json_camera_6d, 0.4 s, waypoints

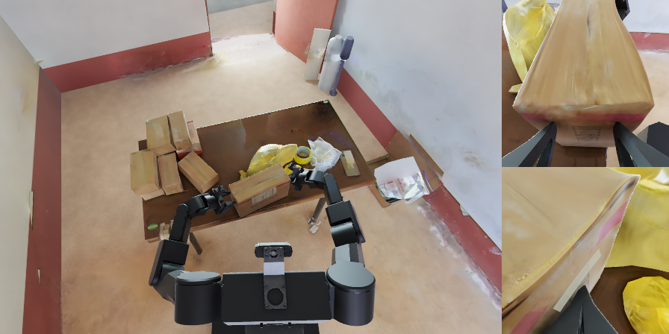R 172 60 1378, -72 3 69, 44 -75 50, 0. L -91 144 1284, 80 -12 59, 47 74 -48, 53. Camera 1291, -2 -54 -84
{"right": {"position": [0.172, 0.060, 1.378], "rotation": [-0.534, -0.662, -0.526, 0.440, -0.749, 0.496], "gripper": 0.000}, "left": {"position": [-0.091, 0.144, 1.284], "rotation": [0.381, -0.657, -0.650, 0.470, 0.744, -0.476], "gripper": 0.053}}

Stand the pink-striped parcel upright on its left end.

{"right": {"position": [0.215, 0.051, 1.341], "rotation": [-0.485, -0.687, -0.542, 0.523, -0.724, 0.450], "gripper": 0.000}, "left": {"position": [-0.033, 0.120, 1.287], "rotation": [0.382, -0.617, -0.688, 0.351, 0.785, -0.510], "gripper": 0.054}}
